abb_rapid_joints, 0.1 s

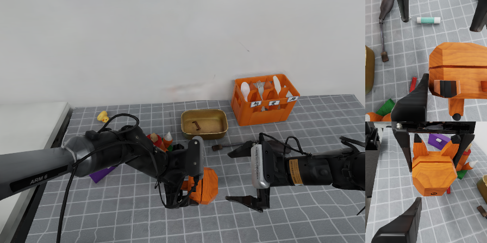R joints 22 87 -29 -86 -42 33, 236 -64 152, 21 79 -58, 98 -15 14, 99. L joints -31 93 -48 -48 38 97, 226 30 135, 1 -55 -83, -99 10 -8, 82. Camera 11 42 616, 66 2 -75, -1 -100 -3
T_ROB_R: MoveAbsJ [21.6,87.5,-29.1,-85.6,-41.6,32.7], vmax, fine, tool0;
T_ROB_R: g_MoveTo 99.1;
T_ROB_L: MoveAbsJ [-30.9,92.6,-48.1,-47.9,38.3,96.6], vmax, fine, tool0;
T_ROB_L: g_MoveTo 82.0;

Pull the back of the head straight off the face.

T_ROB_R: MoveAbsJ [23.6,88.8,-29.9,-86.0,-42.8,34.5], vmax, fine, tool0;
T_ROB_R: g_MoveTo 99.3;
T_ROB_L: g_MoveTo 41.2;
